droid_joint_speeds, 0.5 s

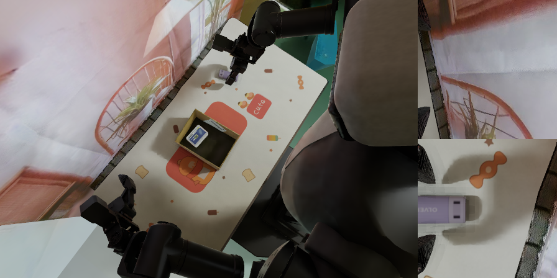R joints -30 -40 51 -74 -59 52 -9, 418 -289 19, 23 8 -97, 32 -95 0, 66. L joints 8 8 20 -117 -12 48 -43, 477 345 234, 78 -21 -59, -26 -97 0, 92. Camera 187 202 1031, 13 -19 -97, -82 -57 0

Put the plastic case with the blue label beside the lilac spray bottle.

[-0.03, -0.50, -0.04, -0.98, -0.18, 0.34, -0.06, 0.29, 0.00, 0.00, 0.00, 0.00, 0.00, 0.00, 0.00, 0.00]
